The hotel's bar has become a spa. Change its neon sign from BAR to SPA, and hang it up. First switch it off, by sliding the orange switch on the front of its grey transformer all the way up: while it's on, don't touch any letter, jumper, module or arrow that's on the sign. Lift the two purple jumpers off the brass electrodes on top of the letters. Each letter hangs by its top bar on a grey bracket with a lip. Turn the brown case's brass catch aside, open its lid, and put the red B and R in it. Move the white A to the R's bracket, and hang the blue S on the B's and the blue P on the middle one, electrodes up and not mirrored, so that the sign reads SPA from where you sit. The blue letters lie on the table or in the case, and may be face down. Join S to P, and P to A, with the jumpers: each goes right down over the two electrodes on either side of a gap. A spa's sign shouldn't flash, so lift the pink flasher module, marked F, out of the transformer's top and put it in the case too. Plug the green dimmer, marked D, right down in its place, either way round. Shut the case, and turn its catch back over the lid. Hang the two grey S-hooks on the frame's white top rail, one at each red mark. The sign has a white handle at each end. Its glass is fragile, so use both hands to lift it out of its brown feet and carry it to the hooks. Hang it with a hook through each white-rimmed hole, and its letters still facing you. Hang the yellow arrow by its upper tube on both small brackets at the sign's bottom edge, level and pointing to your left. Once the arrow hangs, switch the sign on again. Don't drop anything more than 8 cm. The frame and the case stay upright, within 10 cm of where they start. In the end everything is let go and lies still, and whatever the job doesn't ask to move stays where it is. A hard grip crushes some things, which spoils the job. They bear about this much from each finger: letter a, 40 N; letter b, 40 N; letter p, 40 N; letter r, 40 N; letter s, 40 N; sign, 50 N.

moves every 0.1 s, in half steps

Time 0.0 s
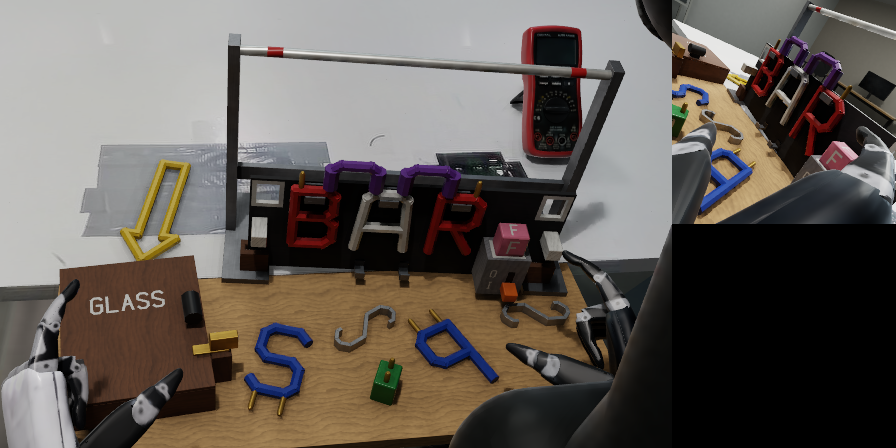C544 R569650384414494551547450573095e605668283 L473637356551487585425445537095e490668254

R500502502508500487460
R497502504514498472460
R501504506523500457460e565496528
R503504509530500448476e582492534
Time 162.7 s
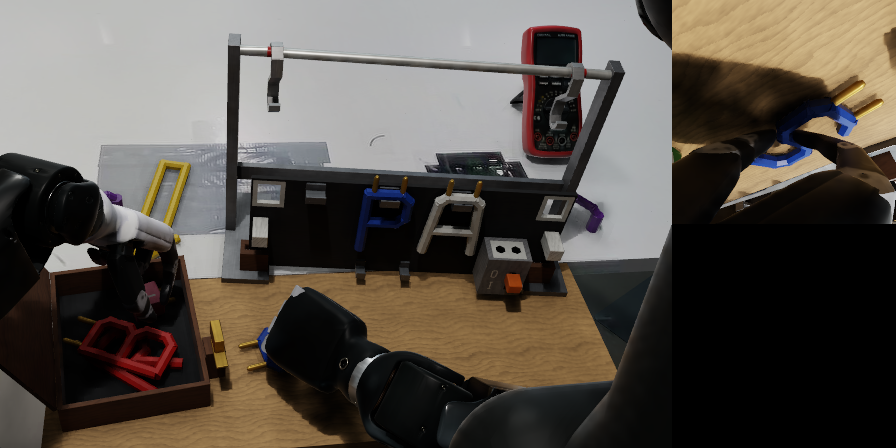C544 R512676383504585552410481539017e591652344 L475666386518594472527523594023e432622319

R498500500500500500514
hold
hold
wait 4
R500488498
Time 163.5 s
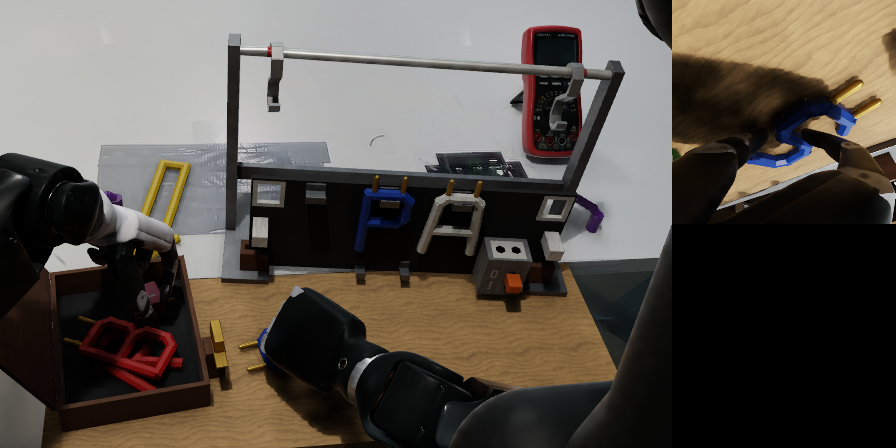C544 R512677382504585552410481539024e591653344 L475666386518594472527523594023e432622319

R499476496
R499456490e490508488 L512482490509504505500
R496438485e484508485 L523466479519510511500
R509440479494504523500 L562456479524516514500
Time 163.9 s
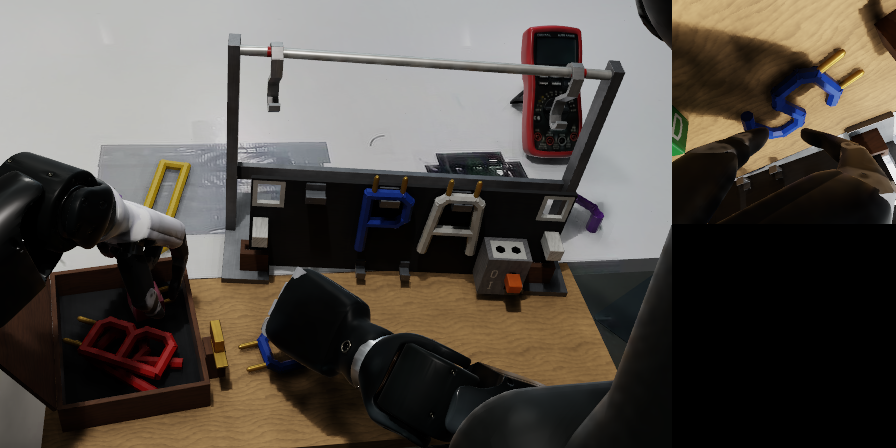C544 R512667381502585552410479539024e590654342 L478661384513597480529516594023e432621319

R526454478488508541500 L591458483524518514500
R557462486482514552500 L619486500521518509500
R570464488479514558500e567554415 L633512518517516507500
R586470491479516560500e571556391 L629542527509512505500
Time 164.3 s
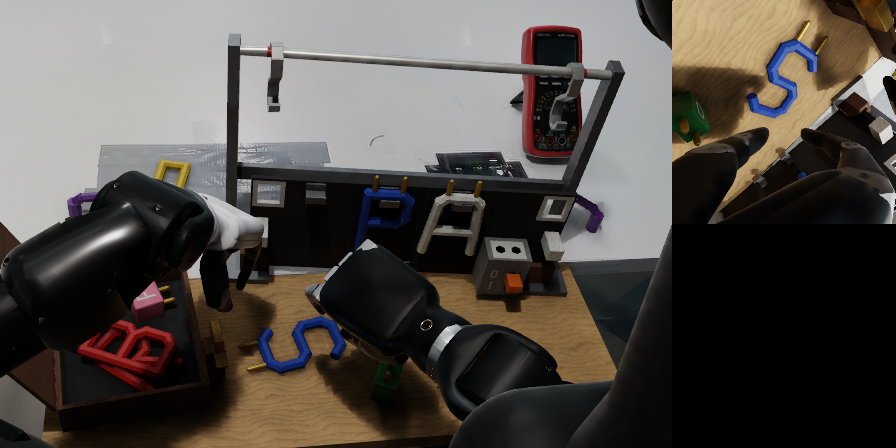C544 R520656379472585545427451548024e600660333 L497659387502600495536504593023e439626326

R593484486475518559500 L627552533508512503500
R597494486475516557500 L604554534504510501500
R600492495480518556500e564528384 L587548529504508501500
R596498496480518554500e543522377 L561534525e571554511
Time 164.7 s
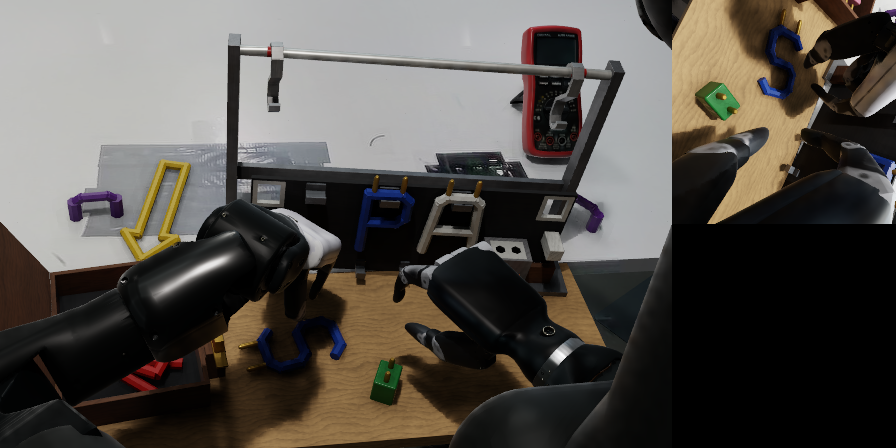C544 R535651378445575538453435559024e611666316 L513668392500600498540502592023e453635334

R584502490478516555500 L548522515e565554500
R564506489478514549500 L530518500
R553508496482514540500 L513514494
R531506495488508528500e488504444 L503506496
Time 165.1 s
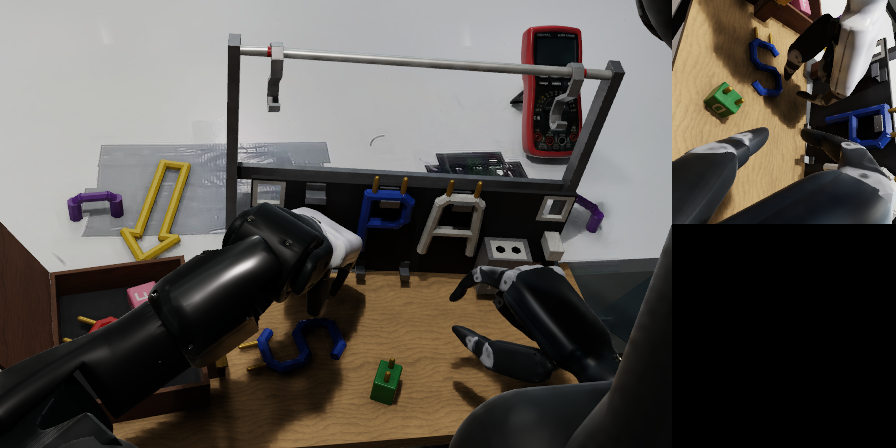C544 R548649377424554536485431571024e616668299 L519670395501600501541499591023e461641334

R521506497491506519500e480504457 L503506494e520526489
R507504497494504511500 L503506494e520526489
R503504496 L509510491
L507508495
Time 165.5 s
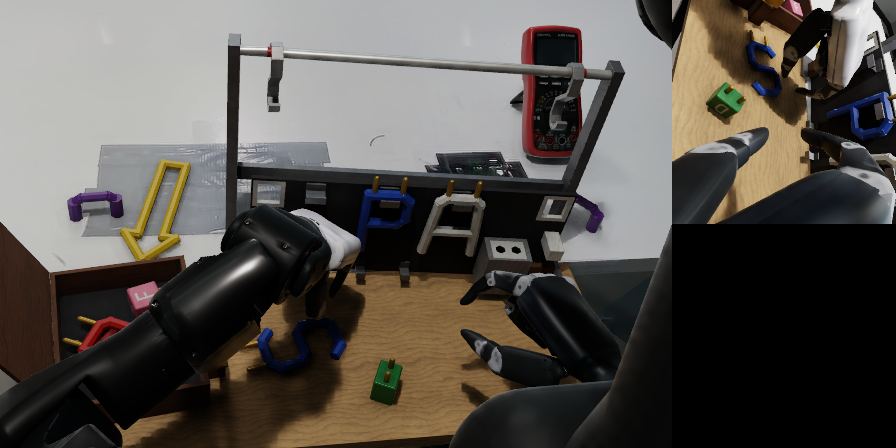C544 R549650377421550536491433574024e613668294 L518670395500600501541499591023e463643333

L507504497
L507502497
L502502498
hold
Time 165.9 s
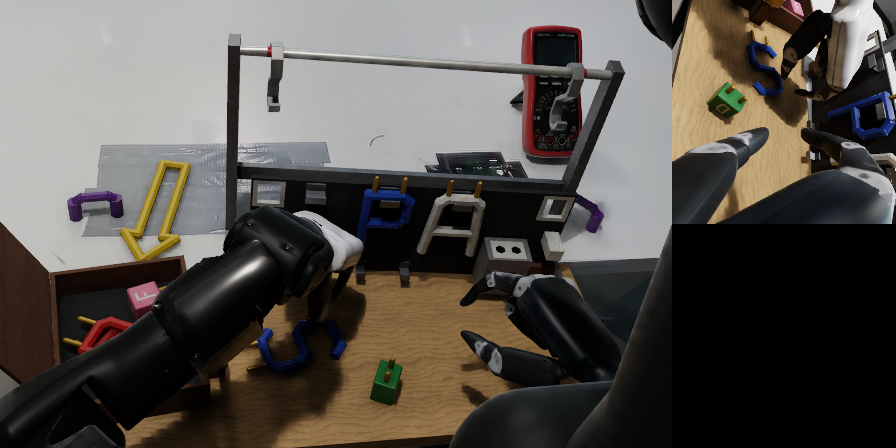C544 R550650377421550536491433574024e613668294 L519670395501600500541500591023e463644333

hold
hold
L500512500
L502522500
L502526498
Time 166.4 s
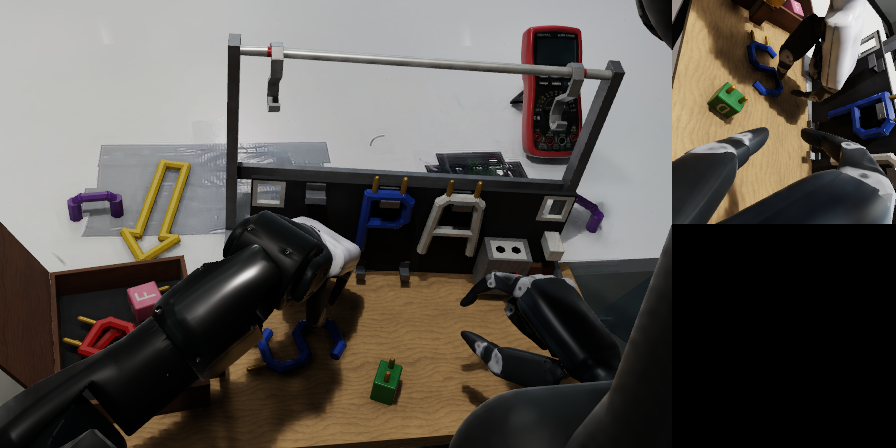C544 R550650376421550536491433574024e613668294 L519673395500600499541501591023e464645332

L504522499e516524484
L502516500e518524485
L505516497
L502516500
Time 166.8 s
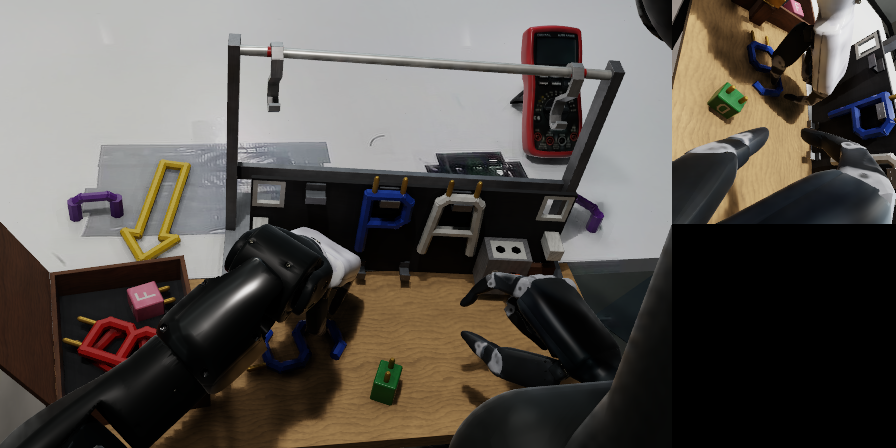C544 R550650376421550536491433574024e613668294 L519677394500600499541501591023e466649330

L500516500
L502510500
L502504500e509510493
Le509510495
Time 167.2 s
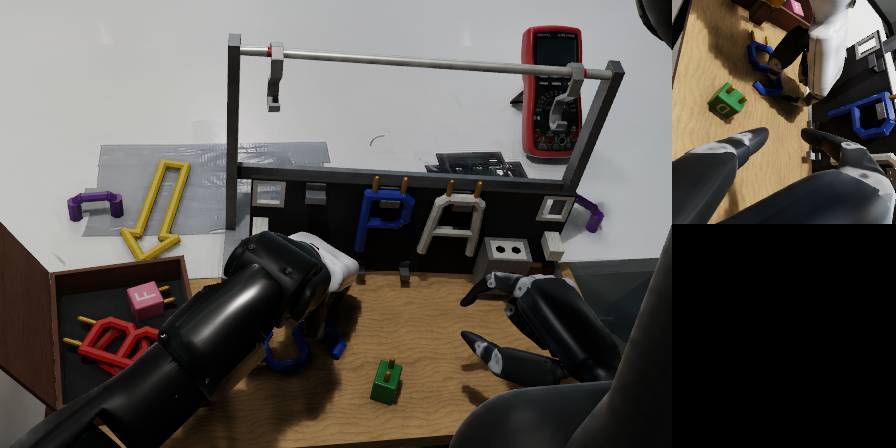C544 R550650376421550536491433574024e613668294 L519678395500600500541500591023e467650329

hold
hold
hold
hold
L500500500500500500474
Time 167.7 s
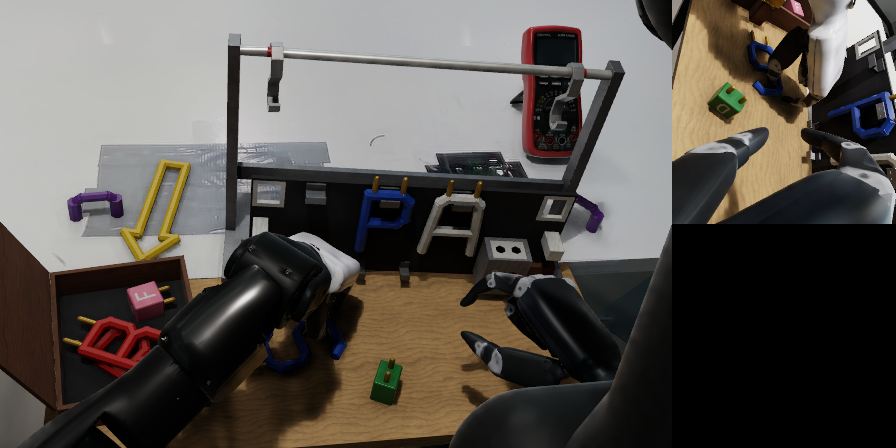C544 R550650376421550536491433574024e613668294 L519678395500600500541500591016e467650328

L500500500500500500474
L500500500500500500494
L500500500500500500493
L500500500500500500493
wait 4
L500480502
L500460502
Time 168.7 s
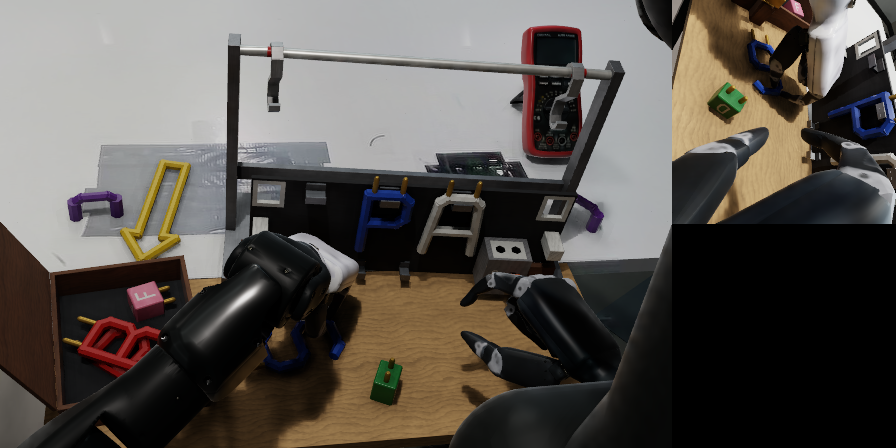C544 R550650376421550536491433574024e613668294 L519678394500600499541501591010e467650328

L500458498508512511493
L499462496517520521493
L494470485523532534493
L493468481528538541493
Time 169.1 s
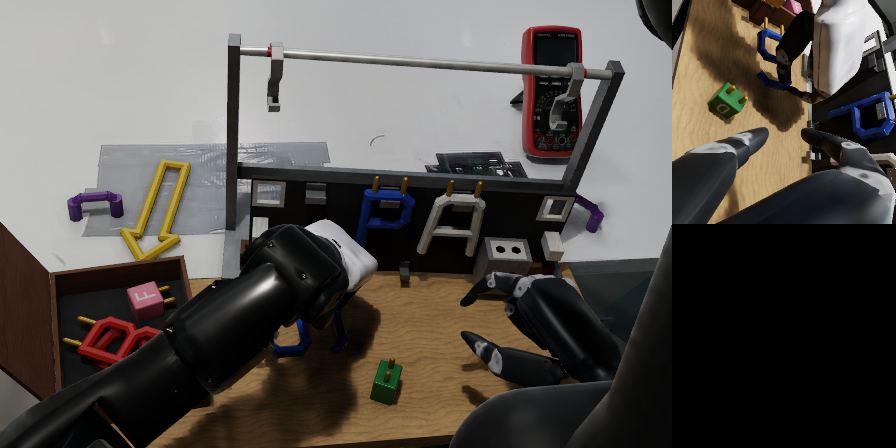C544 R550650376421550536491433574024e613668294 L520671392485598512556498583010e465646331

L494468483530542545493
L494470485530542545493
L496472487532544545493e466452523
L496474489532544545493e466448525
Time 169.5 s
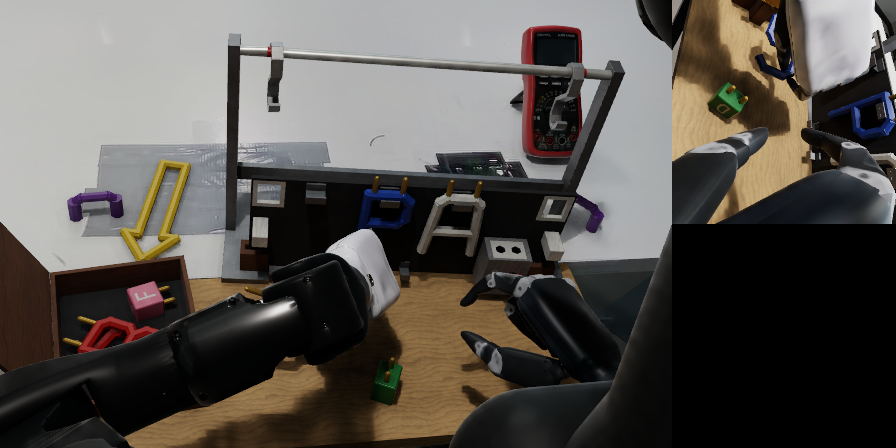C544 R550650376421550536491433574024e613668294 L520666388464585539577504563010e460640334

L493478495531544547493
L494480499532544545493
L493486503530544545493
L491488507530542545493e474432528
